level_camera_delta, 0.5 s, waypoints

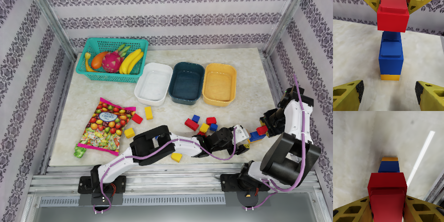R 410 834 369, -5 100 7, 29 8 -95, 31. L 326 890 346, 89 35 28, 30 0 -95, 59. Camera 939, -2 87 49, 100 2 0

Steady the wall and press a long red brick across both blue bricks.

R501499505502499499469 L505499501501501498501
